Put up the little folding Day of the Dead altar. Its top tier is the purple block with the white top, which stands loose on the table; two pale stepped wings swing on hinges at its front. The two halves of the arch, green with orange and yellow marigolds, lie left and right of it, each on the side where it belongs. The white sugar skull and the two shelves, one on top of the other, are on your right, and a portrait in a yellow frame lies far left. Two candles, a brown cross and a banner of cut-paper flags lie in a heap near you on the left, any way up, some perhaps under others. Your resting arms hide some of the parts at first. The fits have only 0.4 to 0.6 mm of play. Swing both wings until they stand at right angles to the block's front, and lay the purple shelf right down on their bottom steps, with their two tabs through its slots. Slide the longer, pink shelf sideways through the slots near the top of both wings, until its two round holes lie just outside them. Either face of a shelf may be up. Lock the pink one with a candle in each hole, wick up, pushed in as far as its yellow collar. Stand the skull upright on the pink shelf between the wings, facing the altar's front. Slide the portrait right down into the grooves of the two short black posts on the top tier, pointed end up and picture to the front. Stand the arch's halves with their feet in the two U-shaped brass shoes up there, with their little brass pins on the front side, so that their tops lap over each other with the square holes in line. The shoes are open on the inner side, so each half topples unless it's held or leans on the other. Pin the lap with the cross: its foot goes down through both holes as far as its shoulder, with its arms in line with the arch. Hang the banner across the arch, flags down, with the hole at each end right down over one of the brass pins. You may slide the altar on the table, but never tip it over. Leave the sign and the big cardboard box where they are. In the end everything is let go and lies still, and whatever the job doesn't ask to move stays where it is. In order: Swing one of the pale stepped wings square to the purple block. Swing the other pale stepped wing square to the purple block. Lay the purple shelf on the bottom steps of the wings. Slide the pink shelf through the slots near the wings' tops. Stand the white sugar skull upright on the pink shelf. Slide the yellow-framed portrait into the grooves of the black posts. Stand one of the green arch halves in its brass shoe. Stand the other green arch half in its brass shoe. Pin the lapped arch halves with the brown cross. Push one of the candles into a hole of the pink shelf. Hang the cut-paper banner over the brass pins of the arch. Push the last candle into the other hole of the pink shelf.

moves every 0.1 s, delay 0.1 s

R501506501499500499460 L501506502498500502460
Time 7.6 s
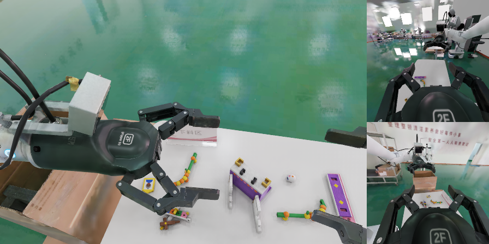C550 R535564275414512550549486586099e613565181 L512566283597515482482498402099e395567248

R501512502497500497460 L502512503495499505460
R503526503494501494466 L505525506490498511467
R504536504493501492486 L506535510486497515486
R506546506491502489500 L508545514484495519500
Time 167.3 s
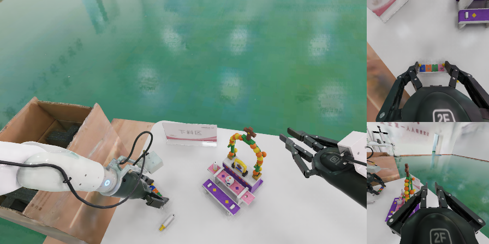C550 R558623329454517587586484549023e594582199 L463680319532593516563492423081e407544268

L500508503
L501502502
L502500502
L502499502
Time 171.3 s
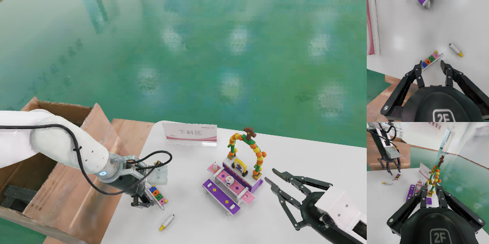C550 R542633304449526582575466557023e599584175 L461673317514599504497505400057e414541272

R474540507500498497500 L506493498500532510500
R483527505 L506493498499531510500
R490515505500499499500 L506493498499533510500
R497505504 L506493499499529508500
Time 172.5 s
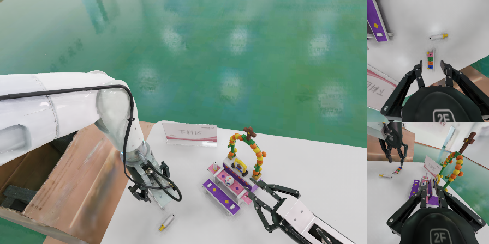C550 R533648307448528580572463559023e589592182 L465669315491600501425493434057e437541279

hold
hold
hold
L500512500500500500483
L499524500499500499483
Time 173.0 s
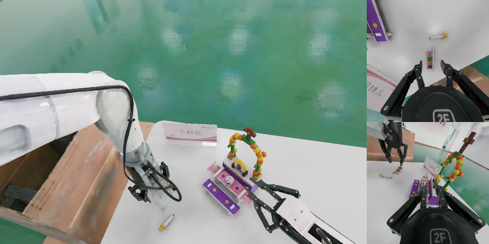C550 R533648307448528580571463559023e589592182 L465669315491600501425493434055e437542279

L499529497498500499489
L501527497
L503520497
L503514497
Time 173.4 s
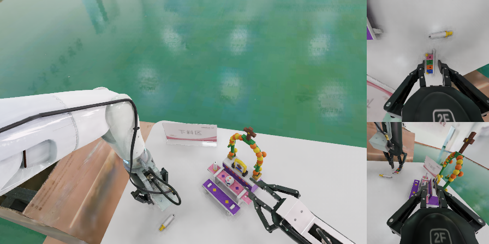C550 R533648307448528580571463559023e589592182 L464679315491600499426493434041e440549278

L503507499
L502503499
L502500499500500500467
L501500499500500500467
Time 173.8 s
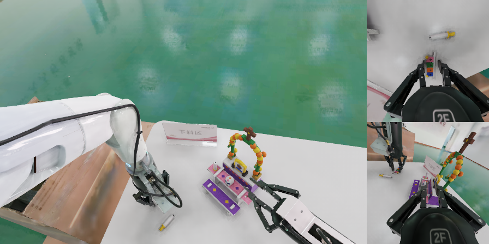C550 R533648307448528580571463559023e589592182 L465682315491600499426493433036e442551277

L500500499500501500478
L499501499500501500484
L499501499500500500484
L499501499500500500484
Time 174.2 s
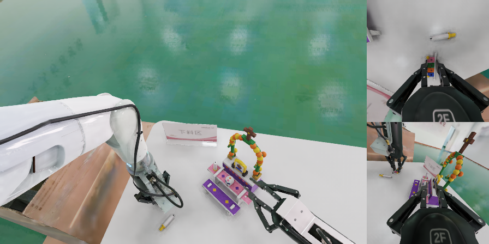C550 R533648307448528580571463559023e589592182 L465682315492600499426494434025e441551277

hold
hold
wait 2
L499494499
L499488499
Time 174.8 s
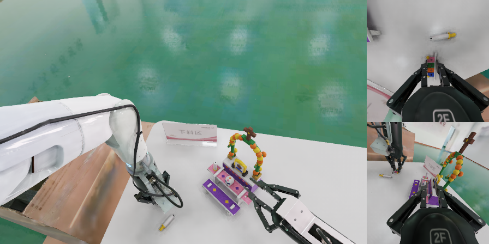C550 R533648307448528580571463559023e589592182 L465681314492600499426493434025e440550278

L506477502498493494490
L512470504497486489490
L519473506496477482490
L525479505494472478490
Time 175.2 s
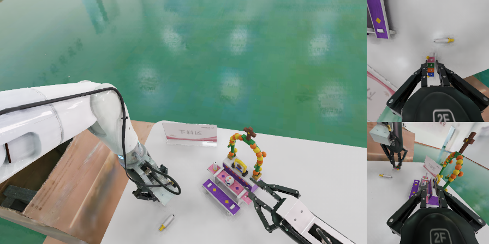C550 R533648307448528580571463559023e589592182 L470671316507600495438501421025e432548277

L523483504492470477490
L525484501492470476490
L524484502491470477490
L520484503489471477490
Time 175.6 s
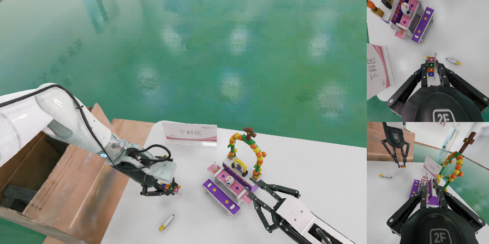C550 R533648307448528580571463559023e589592182 L479665317538592494473505404025e421551273

L522484504488472477490
L523485502487472477490
L523484502486472477490
L521485503485473477490
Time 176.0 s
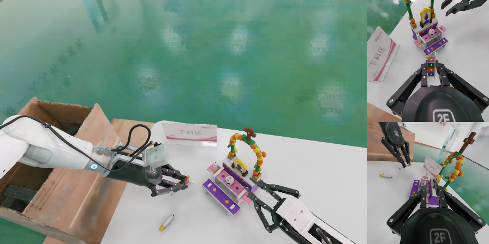C550 R533648307448528580571463559023e589592182 L489658318571571502517486403025e411562264

L521486504484474476490e491531474
L522485503483475476490
L522486502481477476490
L522485503481477476490
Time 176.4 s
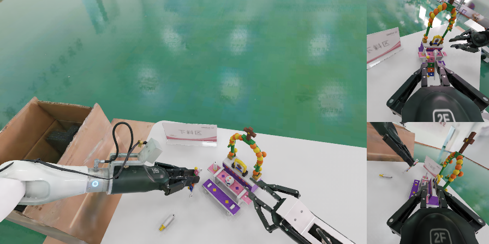C550 R533648307448528580571463559023e589592182 L497652319587546516539453421025e406573253

L524485503480478475490
L523486501479479475490
L523486503479480474490
L523485502479481474490
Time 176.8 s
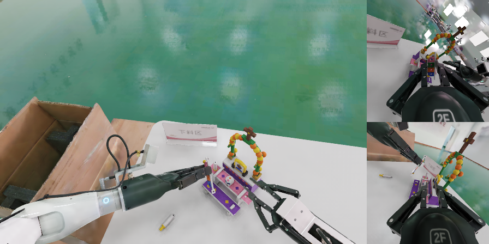C550 R533648307448528580571463559023e589592182 L506647320592524532538423448025e407583243

L523486502478482473490
L523485502478483473490
L524487504478485474490
L526487506479486475490
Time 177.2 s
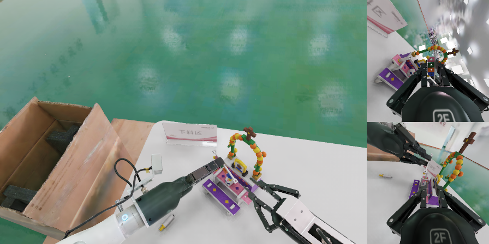C550 R533648307448528580571463559023e589592182 L517640321585501553509401488025e414594231

L522495510487491484490e527518484
L520501510494496492490e526512497
L513503510
L511497507
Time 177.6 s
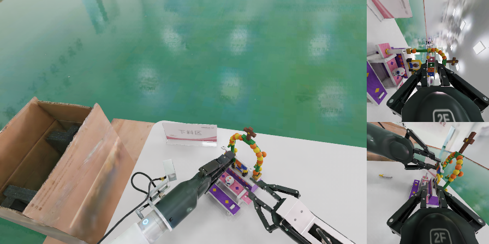C550 R533648307448528580571463559023e589592182 L524641324580497560496400501025e422599227

L504498504
L502498501
L502498500
L502497500
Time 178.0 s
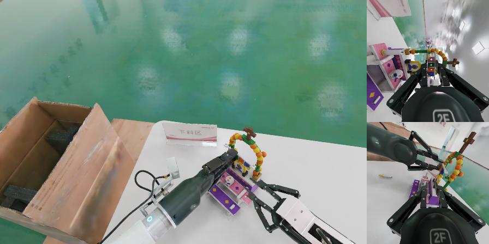C550 R533648307448528580571463559023e589592182 L525640325580497560495400500025e424600228

L502497500
L501498500
hold
hold
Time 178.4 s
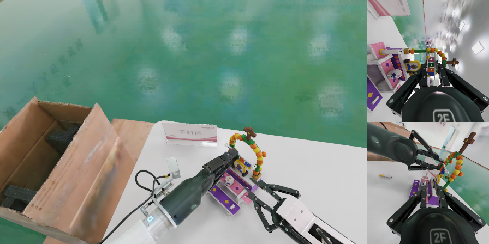C550 R533648307448528580571463559023e589592182 L525640325580496560495400500025e424600228

L502500502500500501490
L504500504499499501490
L504500506
L503501506498499501490
L502502503
